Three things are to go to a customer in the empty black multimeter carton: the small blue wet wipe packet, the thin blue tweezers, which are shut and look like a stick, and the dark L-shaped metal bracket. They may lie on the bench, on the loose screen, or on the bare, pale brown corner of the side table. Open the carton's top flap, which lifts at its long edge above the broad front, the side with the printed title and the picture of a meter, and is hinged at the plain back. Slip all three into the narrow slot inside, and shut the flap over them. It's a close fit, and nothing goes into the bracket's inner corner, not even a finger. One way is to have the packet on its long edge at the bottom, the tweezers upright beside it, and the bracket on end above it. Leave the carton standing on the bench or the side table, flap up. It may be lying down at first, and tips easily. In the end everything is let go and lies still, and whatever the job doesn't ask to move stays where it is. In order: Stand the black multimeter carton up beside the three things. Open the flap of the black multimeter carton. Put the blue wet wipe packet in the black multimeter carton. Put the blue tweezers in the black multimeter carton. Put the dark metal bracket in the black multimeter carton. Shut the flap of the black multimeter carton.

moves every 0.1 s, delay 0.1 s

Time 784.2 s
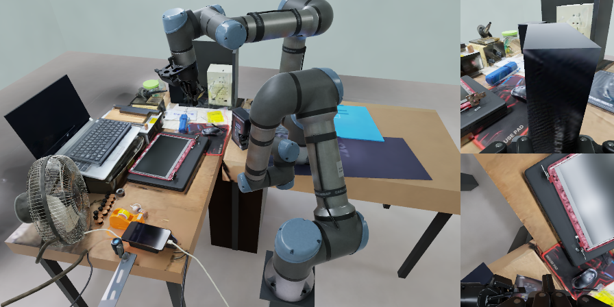C540 R467645489511599510425501566000 L513703521449534579585507552034

L504521504
L502512502
L500506500
L500503500
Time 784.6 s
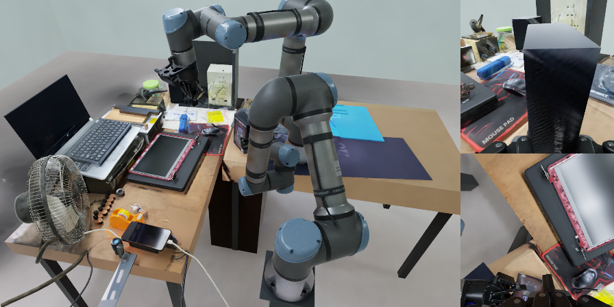C540 R467645489511599510425501566000 L514707522449534579585507551034

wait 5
L500501500
L500503500
L500505500
L500507499
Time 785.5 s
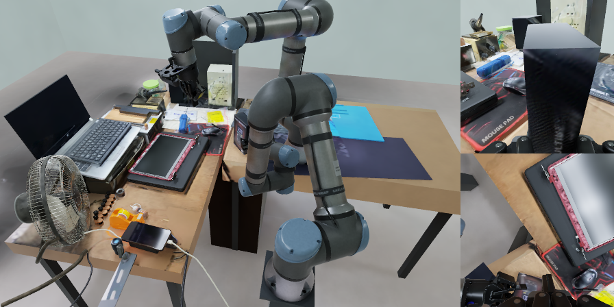C540 R467645489511599510425501566000 L514708522449534579585507552034

L500507499
L500507500
L500505500
L500504500
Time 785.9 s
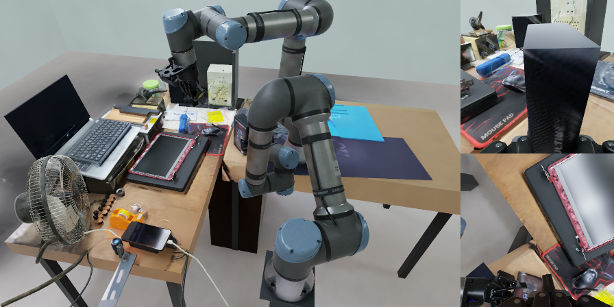C540 R467645489511599510425501566000 L514710521449534579585507552034

L500502500
hold
L500501500499500501514
L500501499
